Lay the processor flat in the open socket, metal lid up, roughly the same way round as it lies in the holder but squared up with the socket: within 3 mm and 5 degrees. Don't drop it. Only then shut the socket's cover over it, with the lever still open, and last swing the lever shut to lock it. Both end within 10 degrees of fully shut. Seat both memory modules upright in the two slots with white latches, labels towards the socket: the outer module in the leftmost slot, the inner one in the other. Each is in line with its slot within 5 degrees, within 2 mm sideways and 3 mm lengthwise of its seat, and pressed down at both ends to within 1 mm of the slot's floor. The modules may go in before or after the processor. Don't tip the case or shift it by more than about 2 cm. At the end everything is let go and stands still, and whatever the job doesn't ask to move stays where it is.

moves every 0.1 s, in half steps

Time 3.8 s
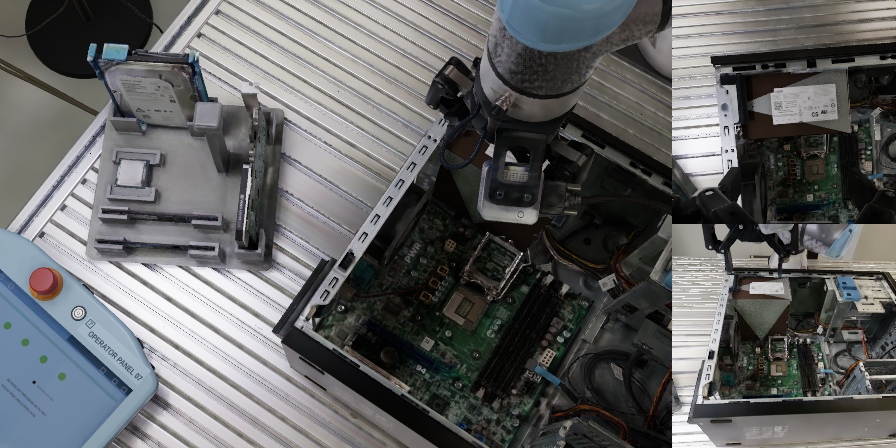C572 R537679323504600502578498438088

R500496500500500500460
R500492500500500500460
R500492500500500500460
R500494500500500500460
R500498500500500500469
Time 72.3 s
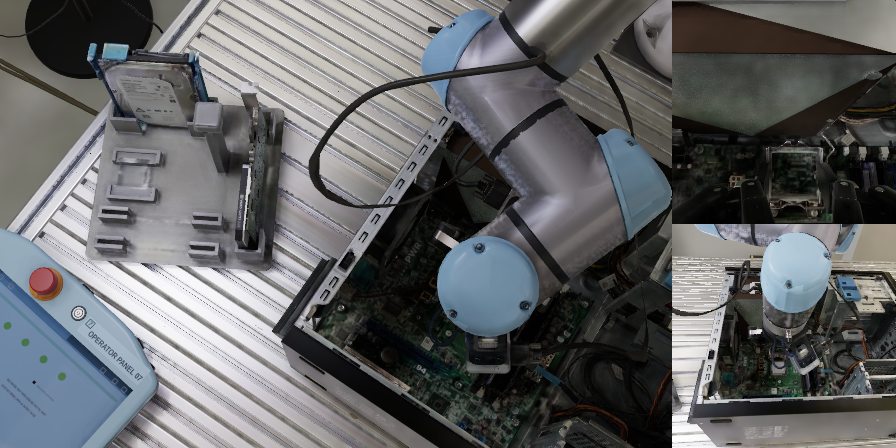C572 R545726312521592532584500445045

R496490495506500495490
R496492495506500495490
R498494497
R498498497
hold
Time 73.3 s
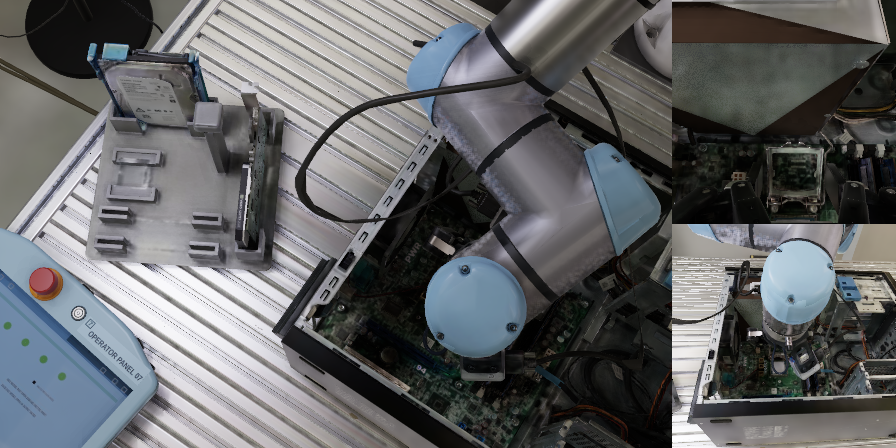C572 R544725311523591535584500445055

hold
hold
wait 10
R506500508494500502500
R517500522484500509500
R520498530480500513500
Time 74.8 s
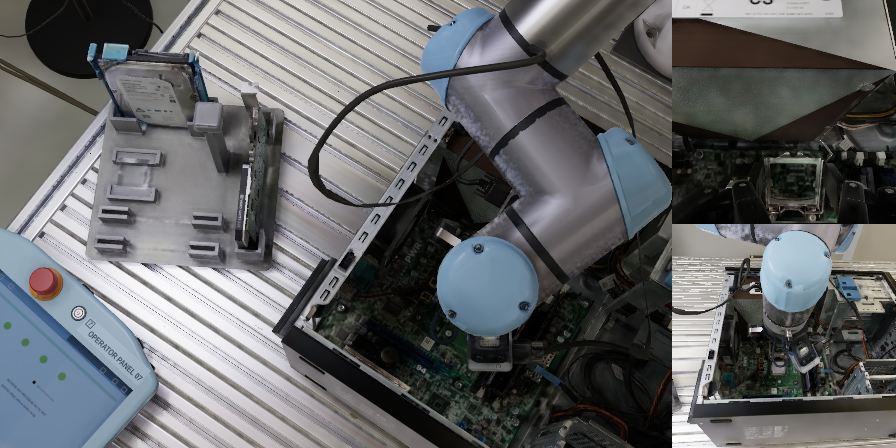C572 R546725313521593531584500445054

R512498519487500510500
R502498506
hold
hold
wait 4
R499498498498500501460
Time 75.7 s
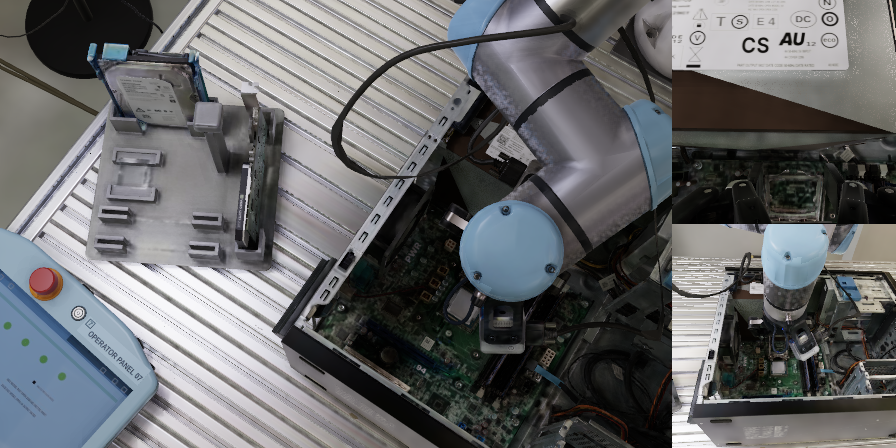C572 R547725315518594527584500445054

R499498498498500501460
R499500498500500500460
R502502499500500500460
R502502499500500500460
R502502499500500500460
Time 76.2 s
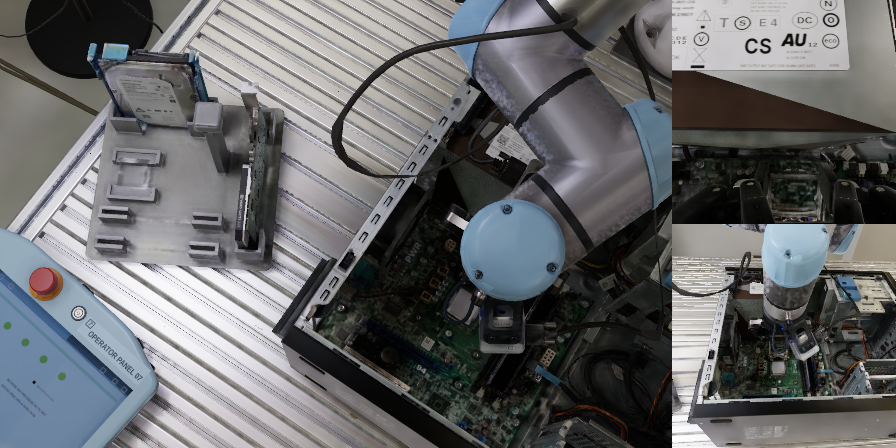C572 R547725315518595527584500445046

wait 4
R498494494496500501490
R494488489494500502490
R489482483491500504490
R488482481492500506490
R487482480492500506490
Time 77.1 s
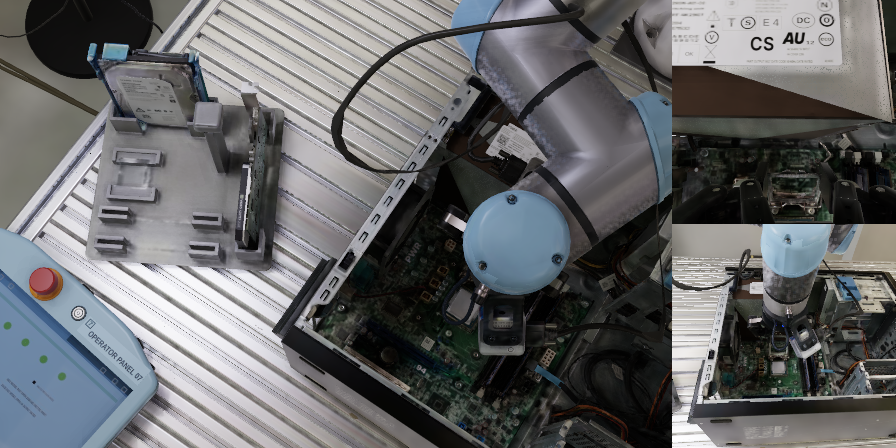C572 R546722313515596523583500445046

R487484477492500506490
R486488475491500504490
R485490474491500504490
R485492474491500504490
R486494475492500506490
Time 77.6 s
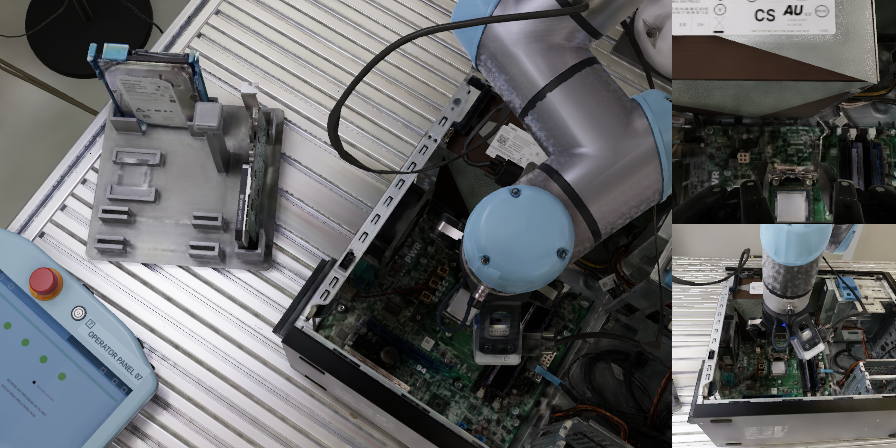C572 R542720308512598518583500445046

R485498474492500506490
R485500474491500504490
R485502474491500504490
R486504475491500504490
R486508475492500503490
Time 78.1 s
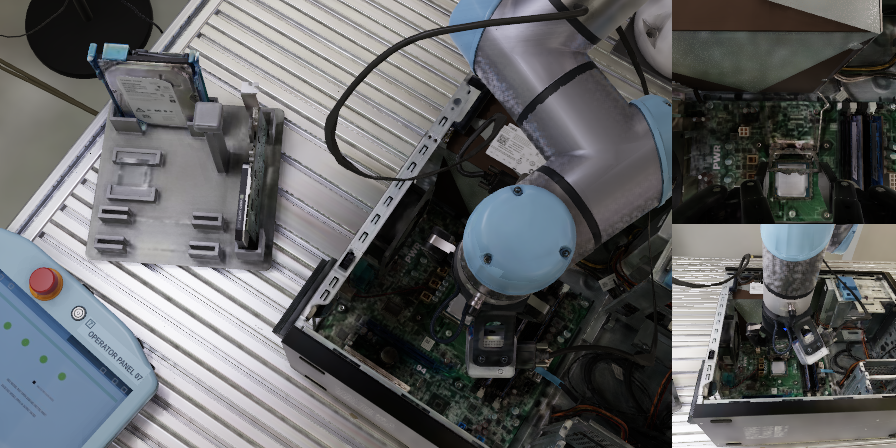C572 R539720303508599512583500445045

R487510477492500503490
R492510486
R494510489495500504490
R494512489
R493512488495500504490
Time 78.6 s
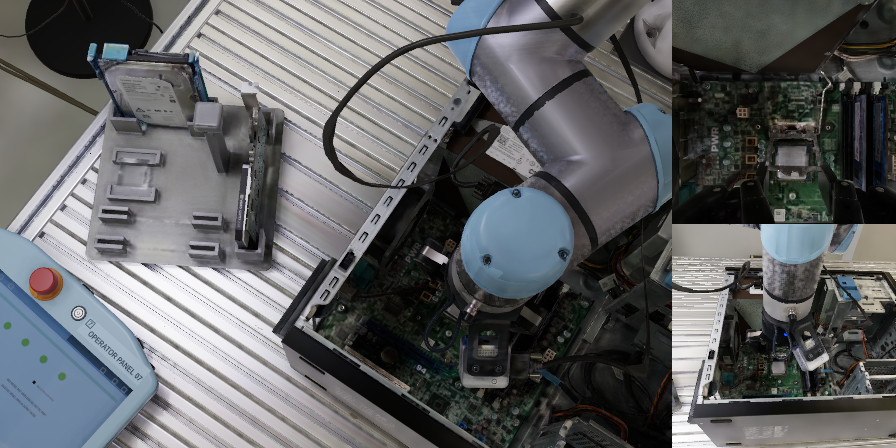C572 R537721300505600508583500445045

R496514491
R497514492495500504490
R497514492
R498512494496500501490
R499512496
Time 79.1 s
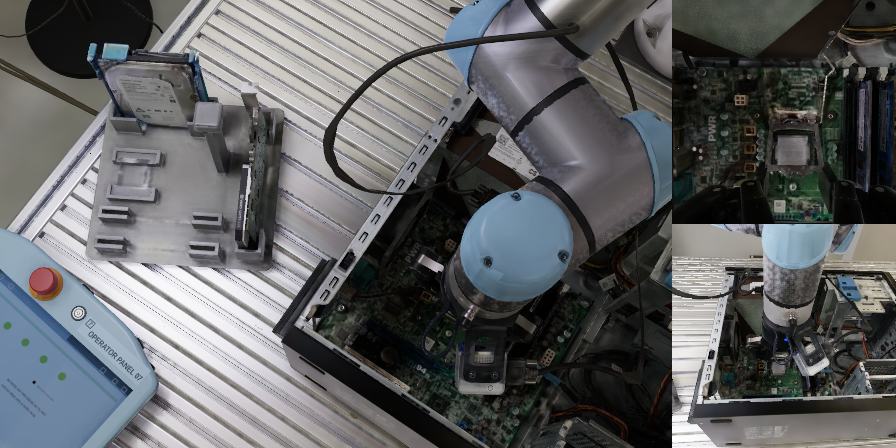C572 R535723297503600504583500445045

R499512496497500500490
R500512497
R500512497498500501490
R502512499
R502512499
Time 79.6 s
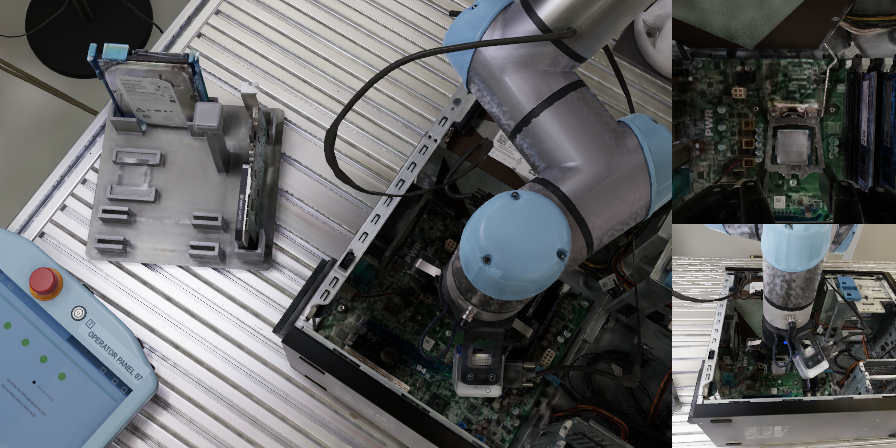C572 R534725296501600503583500445045

R503510500500500500490
R503510500
R503510500497500500490
R503512500
R504512502
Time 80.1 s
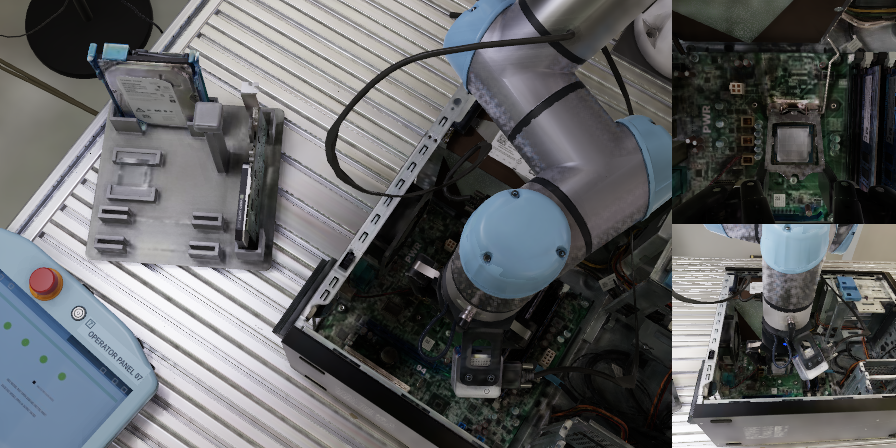C572 R534726295501600501583500445045

R504510502
R504510502500500500490
R504512502
R504512502
R504512502
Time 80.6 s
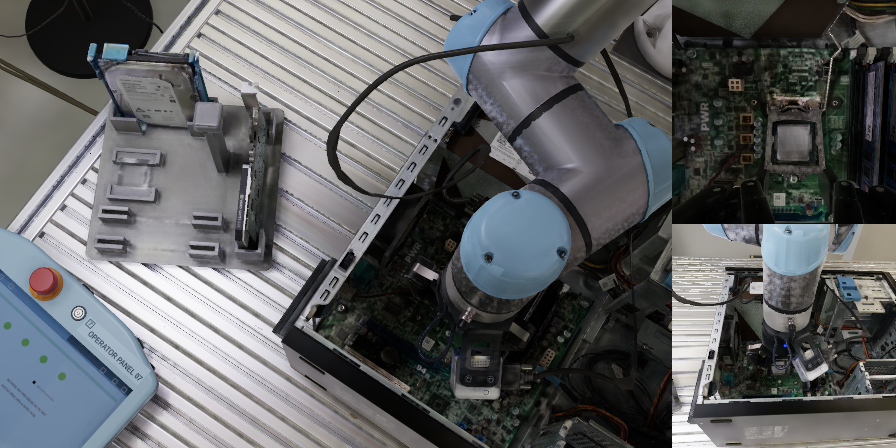C572 R534727295500600500583500445045

R504512502500500500490
R505510504
R505508504
R506506505
R506506505
R506506505
R506506505
R506506505
R506506505
R506506505
R506506505
R506506505
R506506505
R506506505
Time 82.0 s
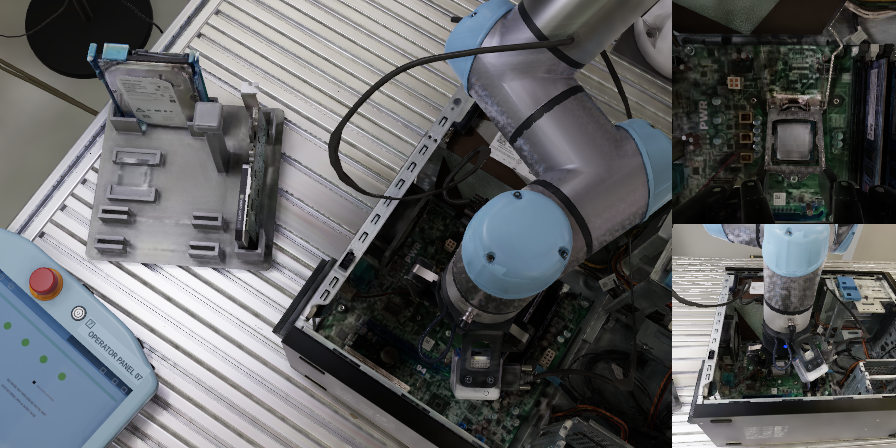C572 R533727294499600499583501445045

R506506505500500497514
R506506505500500497509
R506506505500500497509
R502504503
hold
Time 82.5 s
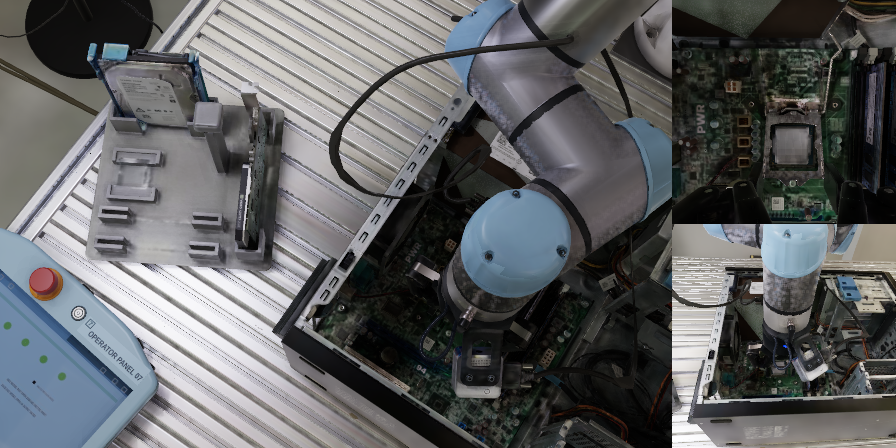C572 R534728295500600499583500445054

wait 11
R501486502
R504458505
R505444506
R501458504
R500486500
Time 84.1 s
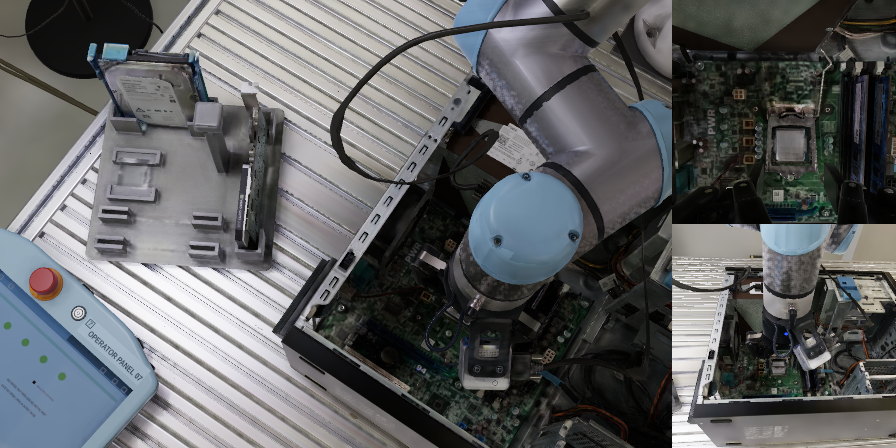C572 R535721296500600500583499445054

hold
hold
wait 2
R499498498500500500460
R499498498500500500460
R500498500500500500460
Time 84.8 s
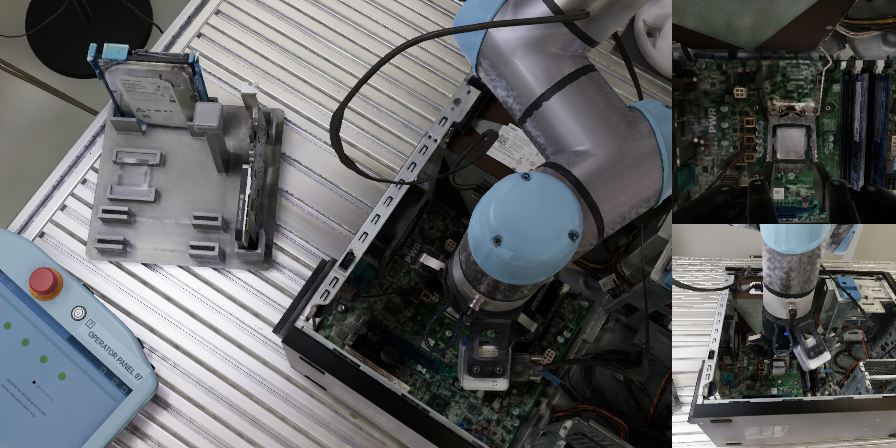C572 R535721296500600499583500445028

R501500502500500500464
R500500500500500500480
R500500500500500500487
hold
hold
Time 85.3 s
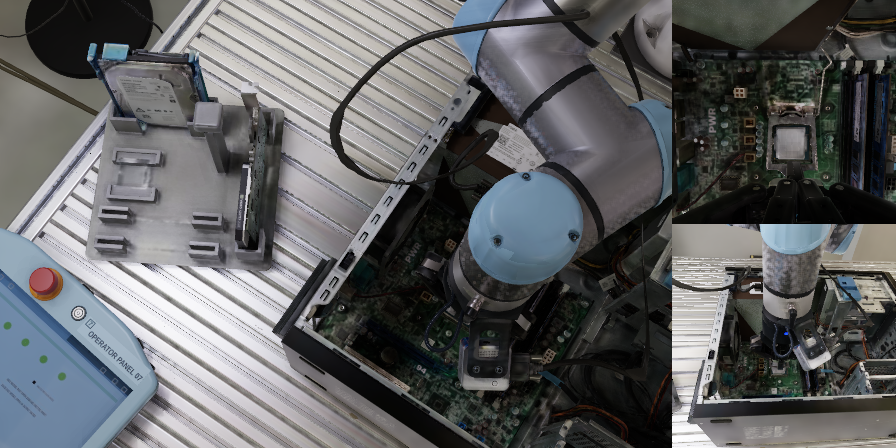C572 R535721296500600499583500445000

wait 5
R500506500
R500512500
R501516502
R502516503
R501516502
R501512502
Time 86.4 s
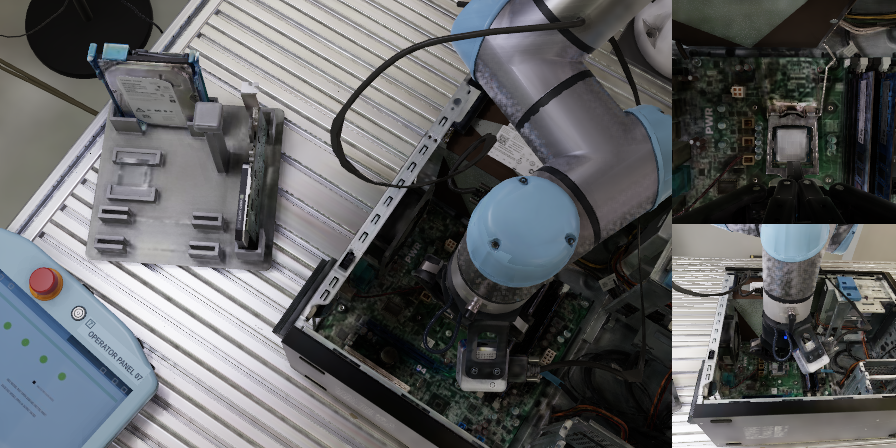C572 R535724296500600499583500445000

R501512502
R501510502
R501512502
R501512502
R504510502
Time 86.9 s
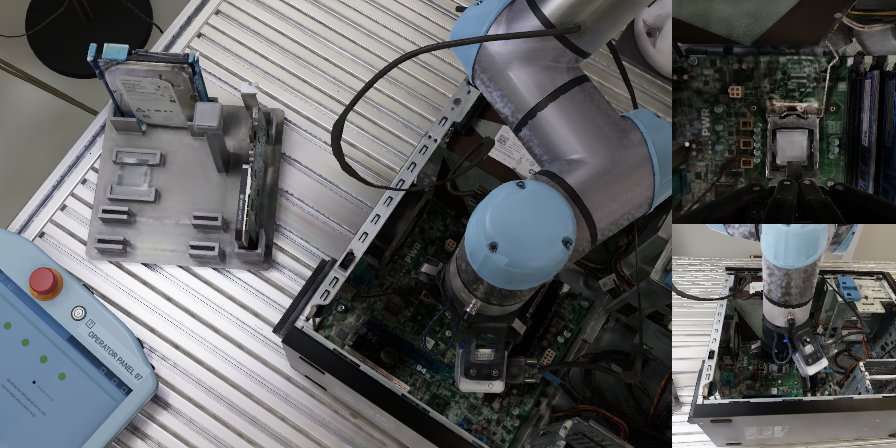C572 R534726296500600499583500445000

R501510502
R501508502
R501508502
R503508500
R504508502
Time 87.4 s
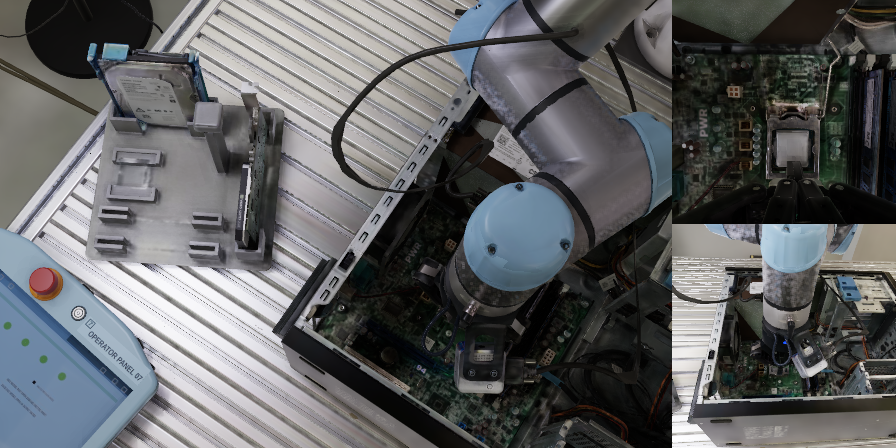C572 R535727296500600499583500445000

R501508502
R501508502
R501508502
R501508502
R501508502
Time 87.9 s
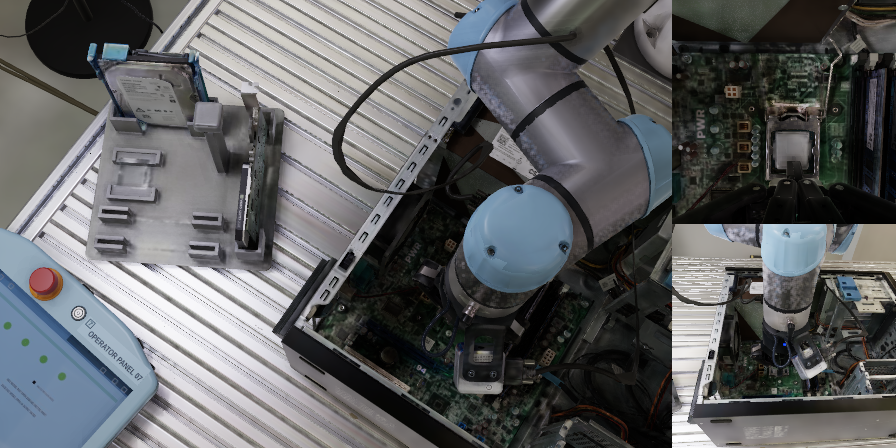C572 R535728296500600499583500445000

R501508502
R501506502
R502504503
R501504502
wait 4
R501496502
R501492502
R501480502500500500522
